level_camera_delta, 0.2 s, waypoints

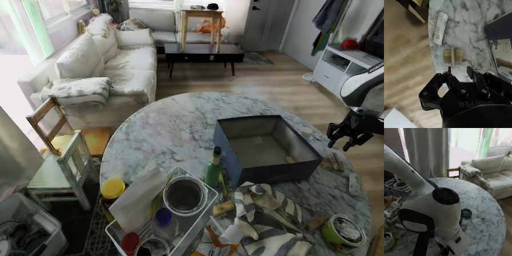R 611 502 541, -2 100 -2, -96 -2 28, 53. Camera 585, 3 63 78, 100 -5 0

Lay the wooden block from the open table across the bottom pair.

R500501484502502499499
